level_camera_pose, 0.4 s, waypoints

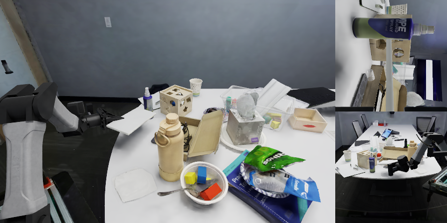R -225 433 640, 81 15 57, 12 -99 9, 3. Camera 549, -2 53 85, 100 3 0
R444608410581515557512401509003

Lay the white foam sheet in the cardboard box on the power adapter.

R483607407576522562516402515001
